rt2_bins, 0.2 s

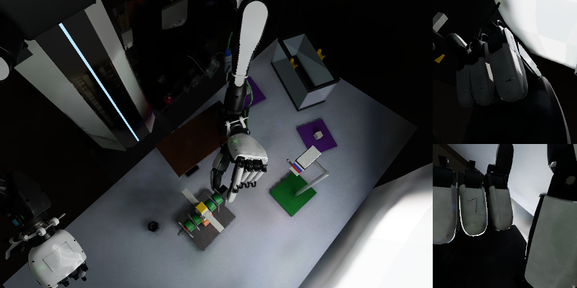R 326 -344 129, 0 10 -99, -100 4 1, 46, tips 39 103 69, 40 33 75, 23 74 8, 39 72 -5, 53 72 -17. L 449 54 173, 11 -99 -4, 71 5 70, 52, tips 28 -111 74, 30 -33 77, 19 -74 9, 32 -73 -5, 47 -73 -20. Camera 541 -50 857, -27 23 -93, 65 76 0

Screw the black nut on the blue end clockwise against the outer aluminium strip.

0 128 128 128 128 128 128 120 128 128 128 128 128 128 128 128 128 128 128 128 128 128 128 129 130 127 127 155 128 98 128 128 128 128 128 128 128 128 128 128 128 128 128 128 128
